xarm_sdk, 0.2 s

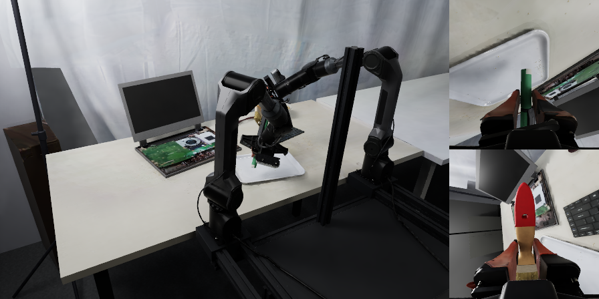R 374 -61 211, 40 74 -54, -6 -57 -82, 25. L 216 46 86, 59 -4 -81, 48 83 30, 18. Camera -639 630 665, 78 -41 -48, -47 -88 0
right.set_servo_cartesian([374.0, -60.9, 211.1, -123.6, -10.7, -21.2])
right.set_gripper_position(216)
left.set_servo_cartesian([216.1, 46.1, 86.2, 159.6, 30.4, 139.4])
left.set_gripper_position(157)

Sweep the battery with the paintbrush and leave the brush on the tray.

right.set_servo_cartesian([391.7, -96.0, 254.8, -125.3, -10.2, -20.5])
right.set_gripper_position(0)
left.set_servo_cartesian([216.3, 46.2, 86.3, 159.6, 30.4, 139.5])
left.set_gripper_position(0)
